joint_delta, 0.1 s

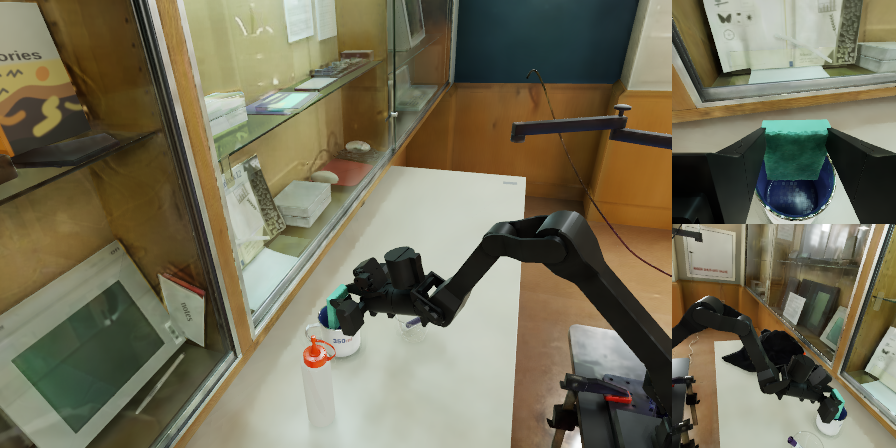R joints -19 137 74 47 -5 -1, 576 -186 147, 93 -23 -29, -24 -97 -1, 49. Camera 306 507 738, 32 -81 -49, -94 -33 -6

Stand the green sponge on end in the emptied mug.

R501517502514503498497
